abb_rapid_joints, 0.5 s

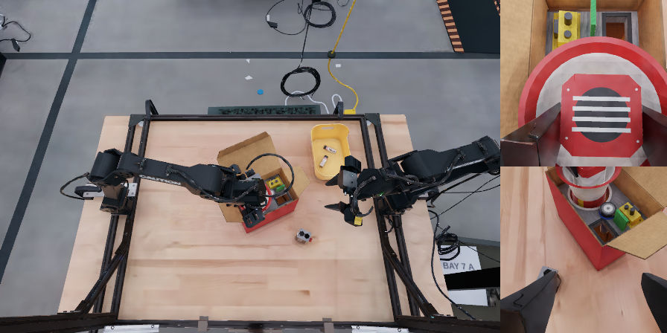R joints 16 53 56 -54 15 20, -30 -209 233, 7 66 -74, 99 -13 -2, 63. L joints -7 110 95 -52 -16 -30, -13 4 164, 22 -42 -88, -90 -44 -1, 48. Camera -299 -2 1032, 41 2 -91, 0 -100 -2
T_ROB_R: MoveAbsJ [16.3,52.6,56.4,-54.3,14.8,19.5], vmax, fine, tool0;
T_ROB_R: g_MoveTo 62.8;
T_ROB_L: MoveAbsJ [-7.2,109.6,95.0,-51.8,-15.7,-30.3], vmax, fine, tool0;
T_ROB_L: g_MoveTo 48.1;

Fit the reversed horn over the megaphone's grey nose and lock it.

T_ROB_R: MoveAbsJ [27.9,68.6,57.5,-54.5,20.5,41.6], vmax, fine, tool0;
T_ROB_R: g_MoveTo 57.0;
T_ROB_L: MoveAbsJ [-6.8,109.4,86.3,-42.6,-15.1,-30.2], vmax, fine, tool0;
T_ROB_L: g_MoveTo 4.9;
